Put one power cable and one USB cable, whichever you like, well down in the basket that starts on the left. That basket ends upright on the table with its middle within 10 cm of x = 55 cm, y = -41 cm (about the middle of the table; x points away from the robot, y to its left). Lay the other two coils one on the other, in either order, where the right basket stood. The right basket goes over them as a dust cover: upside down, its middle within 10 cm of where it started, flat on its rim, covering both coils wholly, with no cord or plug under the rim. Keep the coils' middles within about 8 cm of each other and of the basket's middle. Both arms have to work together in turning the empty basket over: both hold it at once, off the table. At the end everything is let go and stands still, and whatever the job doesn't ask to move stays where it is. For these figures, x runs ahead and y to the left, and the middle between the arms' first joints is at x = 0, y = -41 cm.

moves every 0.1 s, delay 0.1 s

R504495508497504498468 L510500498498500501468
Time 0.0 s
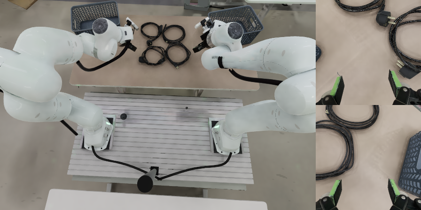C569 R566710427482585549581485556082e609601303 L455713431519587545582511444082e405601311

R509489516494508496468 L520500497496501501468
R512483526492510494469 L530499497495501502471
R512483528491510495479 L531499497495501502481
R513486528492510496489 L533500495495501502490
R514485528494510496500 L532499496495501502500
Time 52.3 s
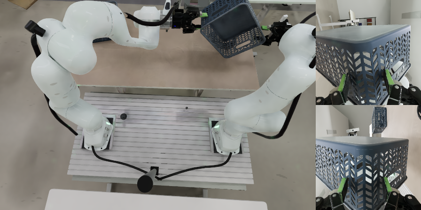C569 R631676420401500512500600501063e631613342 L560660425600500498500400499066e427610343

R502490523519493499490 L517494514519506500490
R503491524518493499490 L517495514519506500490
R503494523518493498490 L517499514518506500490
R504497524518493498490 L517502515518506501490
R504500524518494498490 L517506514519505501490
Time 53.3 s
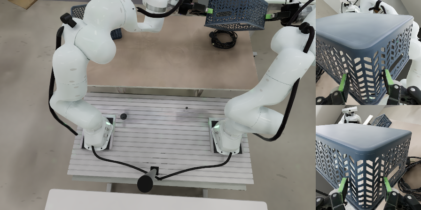C569 R642675446401510497506575566063e642633362 L570662441598511481496425434064e437624361

R503509520518495495490 L514518514519503502490
R502509519518495495490 L514518514519503502490
R502510517518496495490 L513518513519502503490
R502511516518496494490 L513519513519502503490
R501513514517496494490 L513520513519502503490
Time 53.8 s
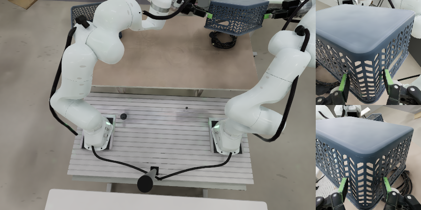C569 R646681456402521497508547588062e646641366 L573672448595522480493452413064e442632366

R500512514517497494490 L512521512519502503490
R499513511518497494490 L511521510519501503490
R499513509517497494490 L511520509519500502490
R496507504509498497490 L508511505511499501490
R494506502506499498490 L507510503507500501490
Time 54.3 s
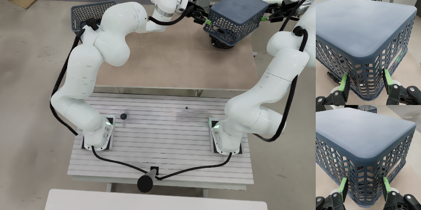C569 R650687463406533503509517598062e646643368 L576684453593533486492483402063e447638367

R494508502508498498490 L506510504509500501490
R495510502508498497490 L507513504509499501490
R494505500504499499490 L507506502505499500490
R494503498502499500490 L506502501503499499490
R493503498 L506502501
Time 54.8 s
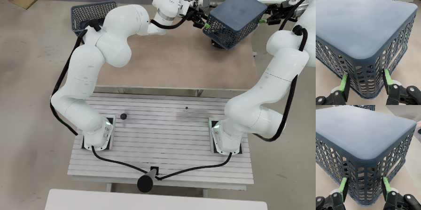C569 R650691465407536507509505599061e645642368 L577690454592537490491494401063e448639367

R493506499501498500490 L506505501502499499490
R493506499502498500490 L506505501503499499490
R493505499 L506503501503499499490
R494505498501499500490 L506503501
R494503498 L506501501502499499490
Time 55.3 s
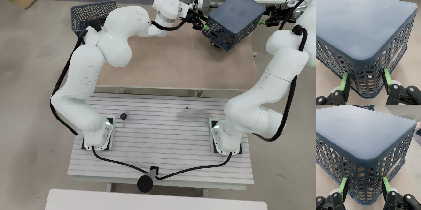C569 R650694465407537508509501600061e644642368 L577694454592538491491498400063e448640368

R494501498 L506499501
R493498498 L506496501
R493498498 L506496501
R493499498 L506496501
R493499498 L506496501
R493499498 L506496501
R493499498 L506496501
R493499498 L506496501
R493499498 L506496501
R493499498 L506496501
R493499498 L506496501
R493499498 L506496501
R493499498 L506496501
R493508497 L506505502501500499490
R494517496500500500490 L506514504501501499490
R494524496500501500490 L506521505501502499490
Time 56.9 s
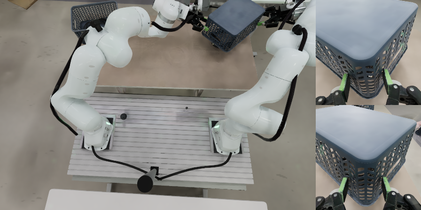C569 R651697465408538509510500600061e644641368 L577697455592538491491499400063e449641368

R493524495499501501490 L505520506500502498490
R493522496 L505519503
R493523497 L506519502
R493524498 L506520501
R494524498 L507520501
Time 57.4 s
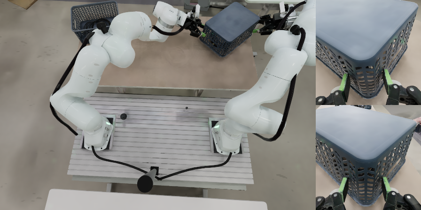C569 R651711464408538511513501599061e643643369 L576711456592538488488499401063e450649372

R494519498 L507514501
R493513498 L507509501
R493507498 L506503501
R493506498 L506503501
R493504498 L505502501
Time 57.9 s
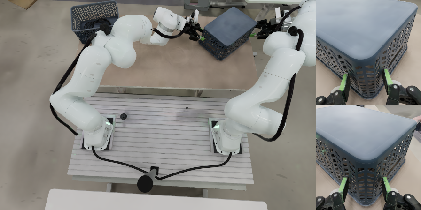C569 R651719464408538512513501599061e644646370 L577718456592538488488499401062e451652374

R492501498 L504502501
R494499498500498501522 L501502501500499500520
R497499498500498501522 L499502502500499500520
R501499497500498501522 L495502502500499500520
R513501498499500499513 L489501505501499500512
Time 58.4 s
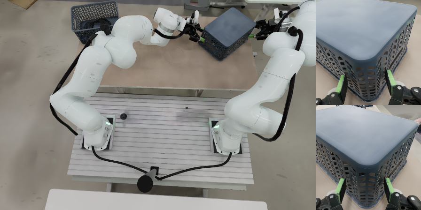C569 R649719464407536510511500599074e645647371 L577719455592537488488499401075e450652374

R521496496 L480495505
R523492496 L475490504
R524485493500500498500 L468488506500496502468
R523480489499500497500 L465491508501493504468
R518474485499500494500 L465493508502490506471
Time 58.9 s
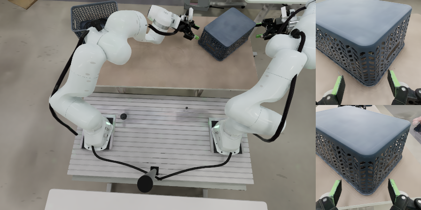C569 R658715462408538511512501599083e648648369 L567715458592539491491499400074e445644373

R514471483499499493500 L465493508501489507481
R509474482499500492500 L464494509501488507490
R507479483498500492500 L463493510501489507500
R504484485499500491500 L464494509500489507500
R503485487499500491500 L464494509500489508500
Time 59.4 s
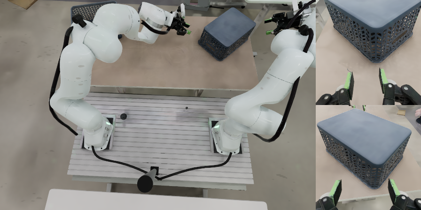C569 R663701455413549510511501599083e645637363 L550711462586549509510501401050e439630365

R503488488499500492500 L463494509500488508500
R503490489499500493500 L463494509499488508500
R503494492499501494500 L463495509499488508500
R502496493499501495500 L463495509499488508500
R502499495 L463495508499487507500
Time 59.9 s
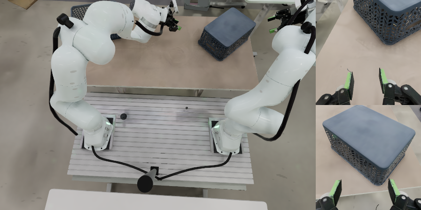C569 R663695451419559509511501599083e640628359 L532707467575560526530503405050e435621357

R503501497 L463495508498487507500
R504502498 L462496509498487507500
R504501498 L463495509498487507500
R503501498 L463496509498486507500
L463496508497486507500
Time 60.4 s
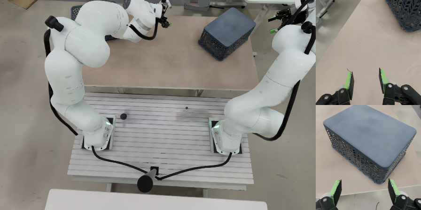C569 R663694450420560509512501599083e639627358 L514705471560569540551505414050e432616351

L462496508497486507500
L461495508497486507500
L462496508496485507500
L463497508496485506500
L462496508496485506500
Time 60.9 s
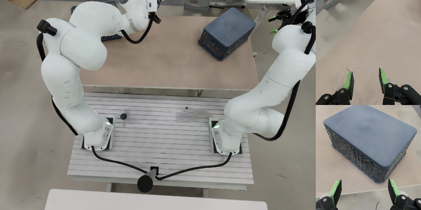C569 R664695450421560509512501599083e639627358 L497703476540578548571507430050e431612346

L462495507496485506500
L462495507495485506500
L463496507495485505500
L462495508495485505500
L463494508495485505500
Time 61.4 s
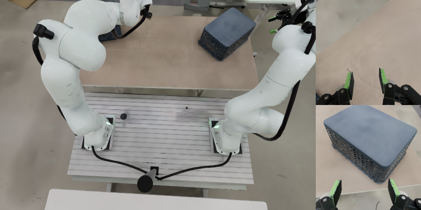C569 R664695450421560509512501599083e639627358 L478701479520585549586509450050e430611344

L464494508494484505500
L463495508494484505500
L464495508494484504500
L464495508494484503500
L463495508494483503500
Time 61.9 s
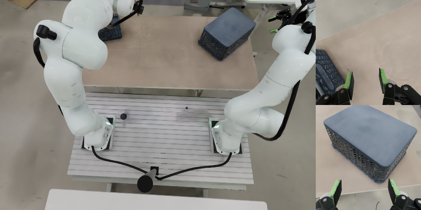C569 R664695450421560509512501599083e639627358 L460699483500591542596511476050e431612345

L464494508494483503500
L465494507493484503500
L469494507494486502500
L480496506496491501500
L485498504497492500500
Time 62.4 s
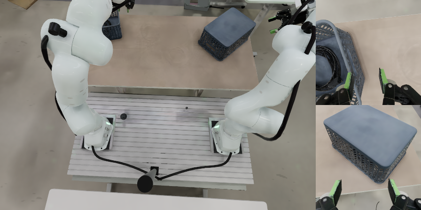C569 R664695450421560509512501599083e639627358 L444696486486595529599514501050e433615350

L484498503497491500500
L482497505497492501500
L490497503498496500500
L492498502499497500500
L490498502499496500500
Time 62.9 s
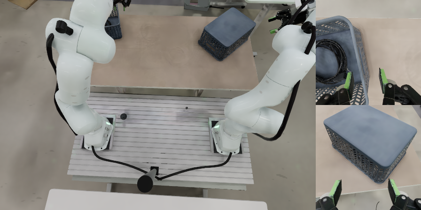C569 R664695450421560509512501599083e639627358 L438696487482596523598515512050e434618354

L488498503498495500500
L491498503498496500500
L494499503
L494499502499497500500
L492499502499496499500
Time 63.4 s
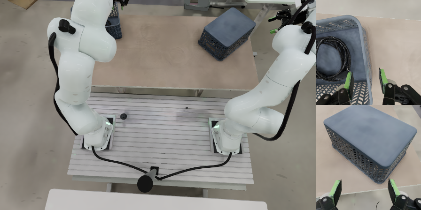C569 R664695450421560509512501599083e639627358 L435695488481596519597516517050e435619356

L493498502
L495499502
L498499501
L498499501
L498499501
L497499501
L498500501
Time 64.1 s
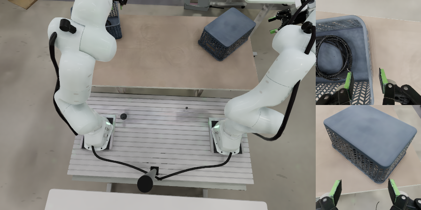C569 R664695450421560509512501599083e639627358 L433695488481597518597515520050e434620357

hold
hold
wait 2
L499507500
L499515501
L500523502
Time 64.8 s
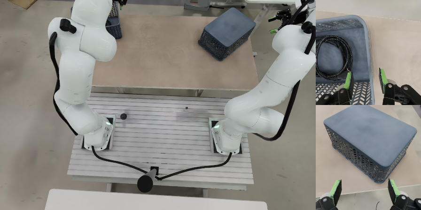C569 R664695450421560509512501599083e639627358 L432697488481597518597515520050e435620357

L501526502
L500523501
L500519500
L500513500
L500511500
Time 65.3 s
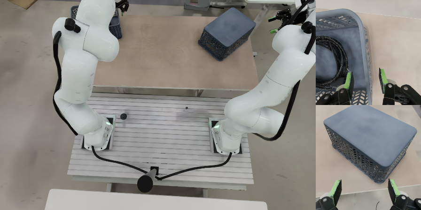C569 R664695450421560509512501599083e639627358 L432708488481597518597516520050e436622359

L500506501500500500460
L500503501500500500460
L501500501501500500460
L500500500500500500463
L500500500500500500473
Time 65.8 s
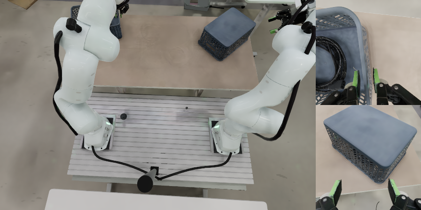C569 R664695450421560509512501599083e639627358 L433710489481597518597516520023e436623359

L500500499500500500482
L500490500500500500492
L500481500500500500493
L500474500500500500493
L498476499500500501493
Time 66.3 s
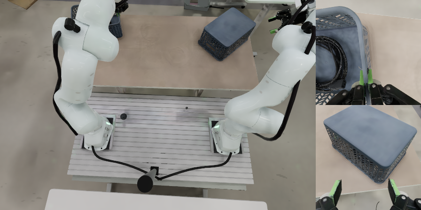C569 R664695450421560509512501599083e639627358 L433706488482597518597515520007e436622359

L497487500
L498495500
L498498500
L498497501
L499496501
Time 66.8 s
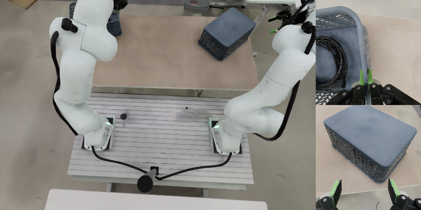C569 R664695450421560509512501599083e639627358 L433702488482597517597515520007e435621358

L499496501
L498498500
hold
hold
hold
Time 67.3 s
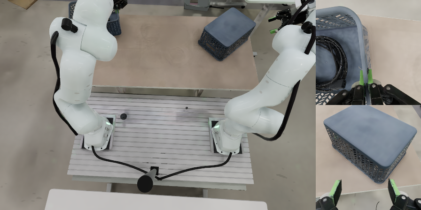C569 R664695450421560509512501599083e639627358 L432701488481597518597516520007e434620357

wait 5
L508499491500507500493
L515498483500513500493
L522497476501517499493
L521498474501518500493
L521499474501519500493
L523499473500519500493
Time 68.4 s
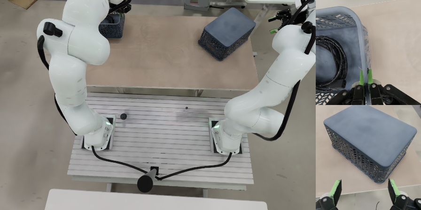C569 R664695450421560509512501599083e639627358 L441700478486596522598516493007e430613348

L522498475500519499493
L522497476501519499493
L523497475501519499493
L523497474501519499493
L523497475501519500493
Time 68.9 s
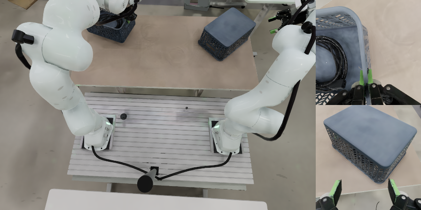C569 R664695450421560509512501599083e639627358 L453699464495597525590516459007e420606338

L523497475501519500493
L523497474500519499493
L523496475500519499493
L523496476501519499493
L525496475501519499493
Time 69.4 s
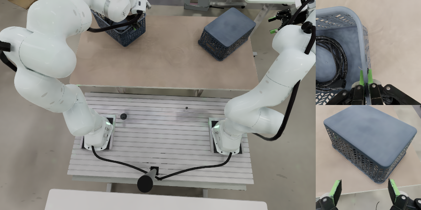C569 R664695450421560509512501599083e639627358 L465698450504597525569516429007e411603331

L525496475501519499493
L523496475501519499493
L524496476501519499493
L524497475500519499493
L525497475500519499493
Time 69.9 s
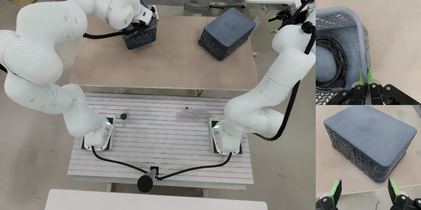C569 R664695450421560509512501599083e639627358 L477697436512597522539516409007e404602326

L525497474500518498493
L524499474500518498493
L524500475500518499493
L525503475501517499493
L525505475501515498493
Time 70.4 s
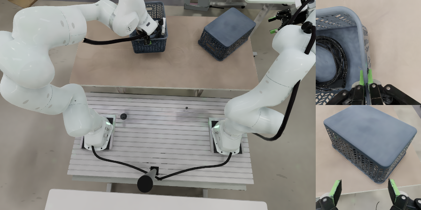C569 R664695450421560509512501599083e639627358 L489697421519597516506515401007e401602324

L523511476500513498493
L521515478500512498493
L516519486500508498493
L510520494501504498493
L503517501
